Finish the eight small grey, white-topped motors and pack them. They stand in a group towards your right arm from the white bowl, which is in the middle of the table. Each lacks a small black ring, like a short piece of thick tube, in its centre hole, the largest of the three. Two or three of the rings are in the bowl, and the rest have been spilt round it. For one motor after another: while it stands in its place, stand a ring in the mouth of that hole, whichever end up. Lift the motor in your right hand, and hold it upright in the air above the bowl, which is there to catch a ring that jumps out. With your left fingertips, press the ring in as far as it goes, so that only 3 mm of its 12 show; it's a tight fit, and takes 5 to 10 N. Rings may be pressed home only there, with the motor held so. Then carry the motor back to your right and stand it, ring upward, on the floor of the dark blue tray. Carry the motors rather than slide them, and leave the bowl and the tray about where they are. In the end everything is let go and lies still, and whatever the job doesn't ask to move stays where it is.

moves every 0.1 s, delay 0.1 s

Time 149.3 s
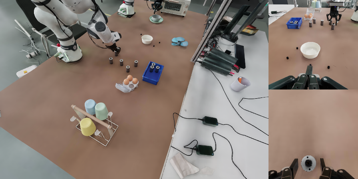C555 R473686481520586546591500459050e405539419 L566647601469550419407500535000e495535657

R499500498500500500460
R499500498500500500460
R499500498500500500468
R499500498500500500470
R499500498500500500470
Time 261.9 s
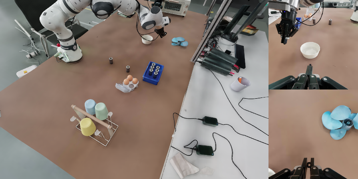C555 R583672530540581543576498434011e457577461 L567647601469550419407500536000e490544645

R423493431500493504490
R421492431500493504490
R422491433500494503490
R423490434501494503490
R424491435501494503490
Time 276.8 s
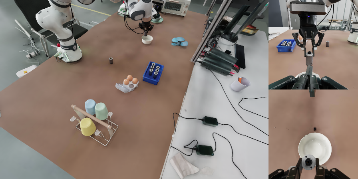C555 R544661533515587546596498472031e443553447 L554648562457523412410499543000e496551638

R520512525 L489489447487503505500
R517512517 L491499456489503504500
R514511512 L493509463491502503500
R511511506 L496517473493502502500
R508511501 L498520481495502501500
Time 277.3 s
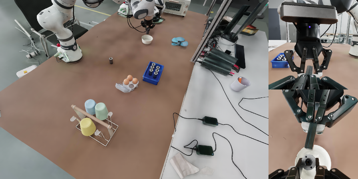C555 R548662542515587547596499473030e447558453 L550647546454507411411499546000e502556634

R506511498 L499516487497501500500
R505511497 L500510490
R504511497 L500502491
R504511498 L500497492
R504509499 L500495493
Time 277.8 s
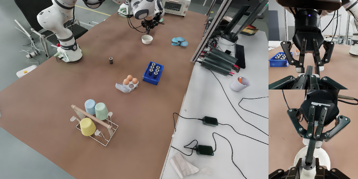C555 R549662542515587547596499472030e448559453 L549654543453504412412499547000e504563629

R504507499 L500495494
R503506499 L500495494
R503506499 L500496495
R502506499 L500496496
R502506499 L500496496
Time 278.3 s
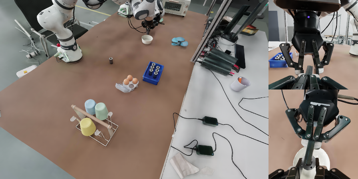C555 R550663542515587547596499472030e449560453 L549653542453504412412499547000e504563629

R502506499 L500497497
R502506499 L500497497
R502506499 L500497497
R502505500 L500497497
R502504500 L500497497
L500498498
L500498499
L501499499
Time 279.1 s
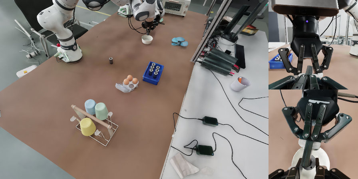C555 R550665542514587548596500472030e450562453 L549653541453503412412500547000e504563629

R499498500
R499498500
R498498500
R498498500
R498498500
R498498500
R498498500
R498499500
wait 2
L499498500
L499498500
L499500500
R498500500 L500501500
R498501500 L500503501
R498501500 L500504501
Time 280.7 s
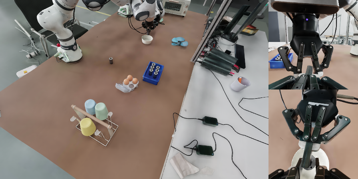C555 R551664542514586548596500472030e450562452 L549653541453504412412500547000e504563629

R498501500 L500505501
R498501500 L500506501
R498501500 L500508501
R498501500 L501511501
L501513501
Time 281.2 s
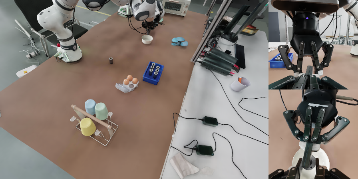C555 R550664542514586548596500472030e450562452 L549654541454503411411500546000e505564629

L501515501
L501518501e497519489
L500521501e497522488
L499524501
L498526502501503499500
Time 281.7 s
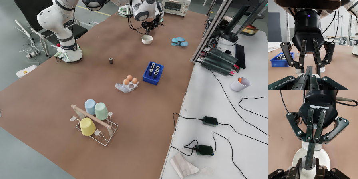C555 R550665542514587548596500472030e450562452 L549656541455502411411500545000e505565628

R502497501 L498528503501503499500
R503496502 L499531504502503499500
R503495502 L499533505502502499500
R503495502 L499535505502502499500
R503494502 L500536506503502498500
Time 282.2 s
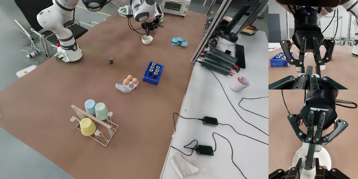C555 R549666541513587548596501472030e450562452 L549659541455500411411500545000e506568627

R504492503 L500538506504502498500e496532485
R505490503 L500539507504502498500e494533485
R505489503 L500540507505502498500
R505489504 L500543508506502497500
R505488504 L500545508506502497500
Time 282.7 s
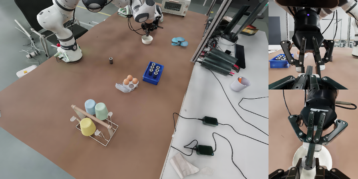C555 R549668541512587548596502472030e450563451 L549660540455497411411500545000e506571625

R505487504 L501544508507502497500
R506485505 L501542509507502497500
R506484505 L501541509507502497500
R506483505 L502540510507502497500
R506483506 L502540510507501497500
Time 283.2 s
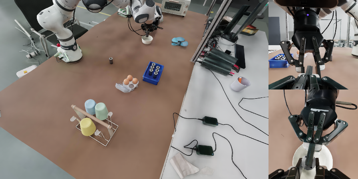C555 R549669541512587548596502472030e450563451 L548661540454497411411501546000e506573625

R506483506 L502540510507501497500
R506483506 L502540510507501497500
R506483506 L502540510507501497500
R506483506 L502540510507501497500
R506483506 L502540510507501497500
R506483506 L501540510507502497500
R505484505 L500541510508502497500
R504487505 L499543509509502497500
R503488505 L499545509509502496500
R503489505 L498546509509502496500
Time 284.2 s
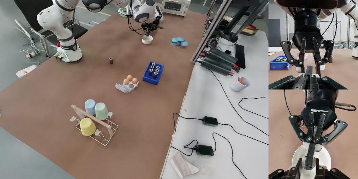C555 R549667541513587548596501472030e450563451 L549660540454495411411501546000e507573625

R503489505 L498546509509502496500
R503489505 L498536509509502496500
R503489505 L498527509509502496500
R503490505 L498518509510502496500
R501492504 L497511509510501497500
R499497505 L494506509511501497500
R497502505 L492501509511501498500
R495507503 L492494510512501498500
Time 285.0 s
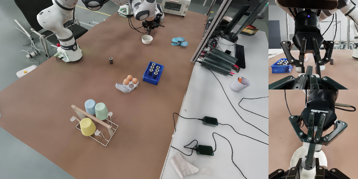C555 R551662541516587548596498472030e449561452 L551655541454495411411503546000e505570626

R495511502 L492487510511501499500
R494514489501500503490 L495483520513500499500
R492519475500501504490 L498480530514500498500
R491523452500501505490 L505485550516498497500
R489527431500502505490 L510488567517497497500
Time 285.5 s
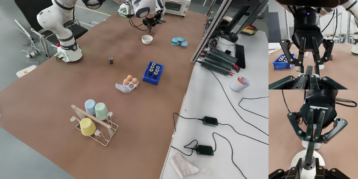C555 R553657543518586549596496472030e448559451 L552650545455507411411503546000e500562630

R484529411499501506490 L513492579518495497500
R479530401499501506490 L514493584518495497500e488458535
R476529398499500506490 L511493580517495497500e489460535
R474528399499500506490 L509492574515496497500
R473526402500500507490 L506491565512496497500
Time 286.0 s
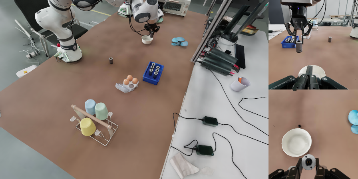C555 R556656514521585548595495468030e442557438 L561649572461531413409501541000e496551638

R472525405500500507490 L505492558511497497500
R473524407501500506490 L503494550510498497500
R474523409501500506490 L502494544509499498500
R474522410501500506490 L501494536507499498500
R475522411502500505490 L500494530507499498500
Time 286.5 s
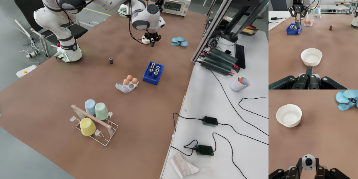C555 R554657479521586546594495465030e433555424 L566648593468544416407500536000e493546644

R476520412502500505490 L499495523505500498500
R478519412503499505490 L497495518505501499500e490495507
R480518416503499505490 L496496512504501499500e492496506
R483519420504500505490 L495495507503502500500
R485521427505500504490 L494494504
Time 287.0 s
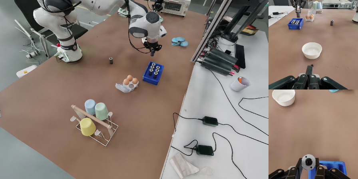C555 R551655443521588542593495463030e425555415 L568648600470549418406501534000e492544645

R486525432505500504490 L494494503
R487529440506499504490 L494494502
R488532446507499504490 L495493502
R490539455508499503490 L495493502
R490545462508499503490 L495493502
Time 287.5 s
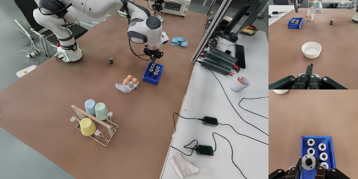C555 R550653420522589541592495461030e422557410 L568648600470550418406500535000e492544645

R489552476507498503490e510532482 L495493502
R489557486507498503490e511531484 L495493502
R488555494506498504490 L495493501
R490551498506498503490 L496495500
R492544499505498503490 L497497500
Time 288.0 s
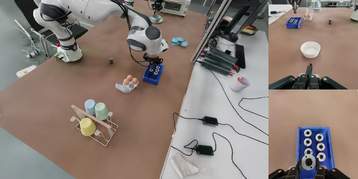C555 R549659414522588542592496461030e423561408 L567647601469551420407501537000e491544645

R492539498505498503490 L498499501
R491537496505499503490 L499499501
R490536495505499503490 L499498501
R489537495505499503490 L499498500
R489537496505499503490 L499498500
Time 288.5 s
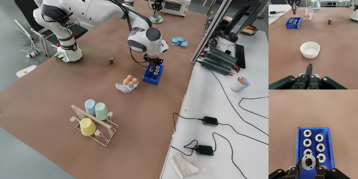C555 R550660415522588542592496461030e424561408 L567647601469551420407501537000e490544646

R489537497505499503490
R489537497505498503490
R489537497505498503490
R489537497505499503490
R489537497505499503490
R489537496505499503490
R489537496505499503490
R489537496505499503490
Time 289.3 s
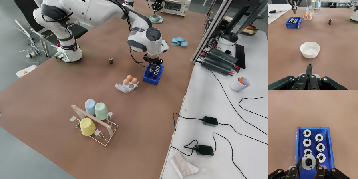C555 R550660415522588542592496461030e424562408 L567647601469551420407500536000e490544646

R489537496505499503490
R489537496505499503490
R490534498505499502490
R494525501504499502490
R499513502503499501490
R501503502
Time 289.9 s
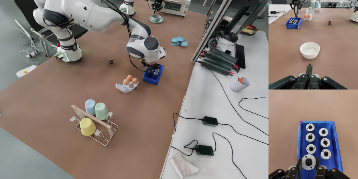C555 R547669413519587546592500462030e425565406 L566647601468550419407499536000e491543646

R501499502
R499499502
R497500502
R496501502
R496501502
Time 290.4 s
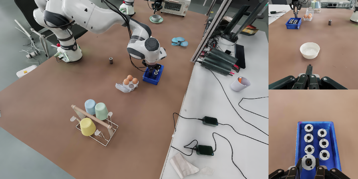C555 R548669413520587546592499462030e426567405 L566647601468550419407499536000e491543646

R496507502
R496513502
R497522503
R499529504
R501532503
R502531502
R502526500
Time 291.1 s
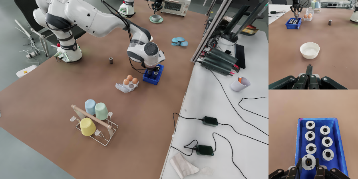C555 R547676415518586547593501462030e427569405 L566647601468550419407499536000e491543646

R502521498
R501516497
R501514497
R501513498
R500514498
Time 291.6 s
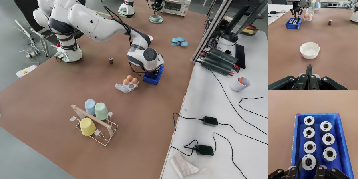C555 R547682415519586548592501462030e429573404 L566647601468550419407499536000e491543646

R500513498
R499511497
R498508495
R498506495
R499505496
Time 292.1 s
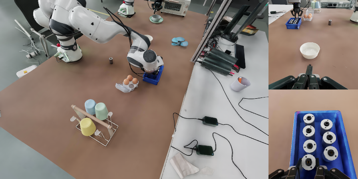C555 R547685415519586548592501462030e429575404 L566647601468550419407499536000e491543646

R499504497
R499504497
R499505497
R499505498
R498505498
R498505498
R498505498
R498505498
R498505498
R498505498
R499504498
R499502499
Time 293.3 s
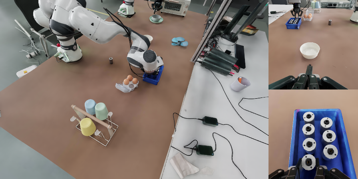C555 R547686414519586547593500462030e429575403 L566647601468550419407499536000e491543646

hold
hold
R499501500499500500514
R499501500499500500508
R499501500499500500508
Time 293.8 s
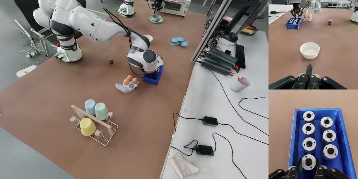C555 R547686414519586547593500463033e429575403 L566647601468550419407499536000e491543646

hold
R498500501
R498500502
R498500502
R498500502
R498500502
R498500502
hold
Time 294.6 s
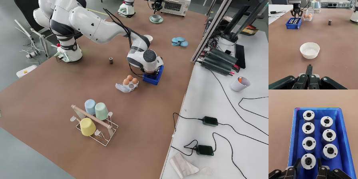C555 R547686414519587546593500463038e429575403 L566647601468550419407499536000e491543646

hold
R497490500
R495481499
R494465500
R493453500
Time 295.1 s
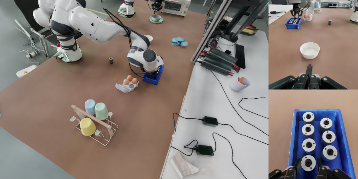C555 R548685414520586547593499462038e429574403 L566647601468550419407499536000e491543646

R492449511
R492451521
R493463541
R495474556
R496485571
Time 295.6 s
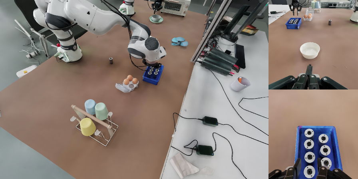C555 R550670421520586546593498463038e427567406 L566647601468550419407499536000e491543646

R498493579
R499496584
R499496584
R499495582
R500494580
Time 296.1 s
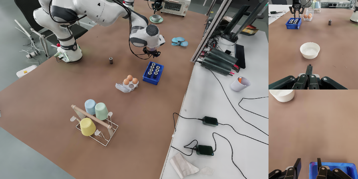C555 R552669457519586548593500464038e432562414 L566647601468550419407499536000e491543646

R500494579
R501494578
R502495576
R504496574497502501500
R505498572496502501500
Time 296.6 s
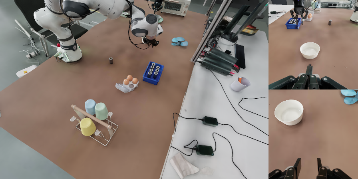C555 R552669489518585550593501464038e439561425 L566647601468550419407499536000e491543646

R506498572494502501500
R509497571491502502500
R513496571489502502500
R516494572487502502500
R516493572487502503500
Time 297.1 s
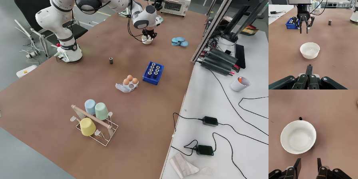C555 R552671522516587546593502463038e447562443 L566647601468550419407499536000e491543646

R516493569487502503500
R517493566487502503500
R518497561489502503500
R519502559490501503500
R520514551492501503500
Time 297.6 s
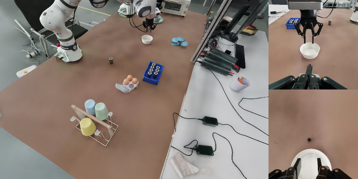C555 R553669551513594533592501461038e452565468 L566647601468550419407499536000e491543646

R520523544493501502500
R519532531494501502500
R517536520495501501500
R515533509496501501500
R513528503497501500500
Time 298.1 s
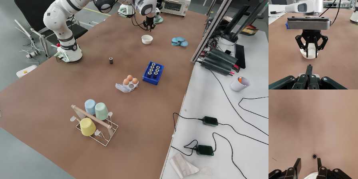C555 R555678565510596526592501460038e455578482 L566647601468550419407499536000e491543646

R511519500
R509511499
R508503500
R507499501
R507497502
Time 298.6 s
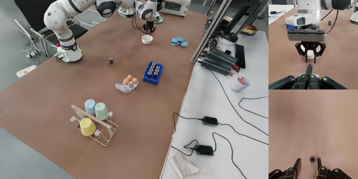C555 R556686565509596525591502459038e457585484 L566647601468550419407499536000e491543646

R507497502
R506497502
R506498501
R506498501
R506498501
R506498501
R506498501
R506498501
R505499501
R503500501
hold
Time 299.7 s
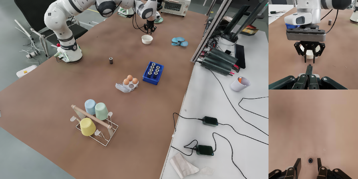C555 R558685566511597524592499460038e457586485 L566647601468550419407499536000e491543646

hold
hold
hold
hold
R498499500
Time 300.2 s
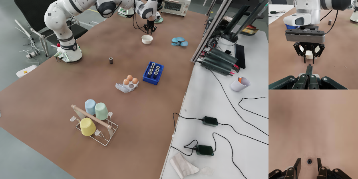C555 R558685566511597523591499459038e457587486 L566647601468550419407499536000e491543646

R498499500
R498499500
R498499500
R498499500
R498499500
R498499500
R498505500500500501490
R498511500500500501490
R499510500501500500491
R500513501
R501514501
R502514501
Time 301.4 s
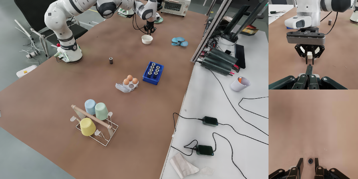C555 R557688565510597523591501459028e457588486 L566647601468550419407499536000e491543646

R503511501
R504510501
R504509501
R505507501
R505508501
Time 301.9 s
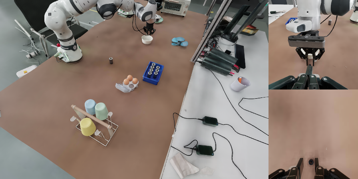C555 R557691565509597523591501459028e457589486 L566647601468550420407499536000e491543646

R505510502
R505508502
R506506502
R506504502
R506502502
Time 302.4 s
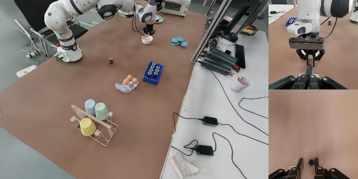C555 R556694565509597524591502459028e457590486 L566647601468550420407499536000e491543646

R507502502
R506502502
R506502502
R506502502
R506502502
R506502502
R505502501
R504502501
R503501501
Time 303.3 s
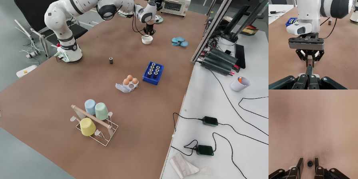C555 R557694565510596524591501459028e457591486 L566647601468550420407499536000e491543646

R502501501
hold
hold
hold
R501500499499500500472
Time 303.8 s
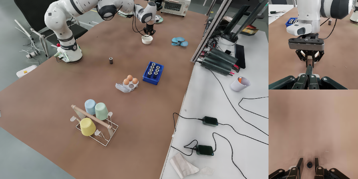C555 R557694566510596524591500459028e457591487 L566647601468550420407499536000e491543646

R501500499499500500472
R501500500499500500473
R500500500499500500489
R500500499499500500489
R499500499499500501489
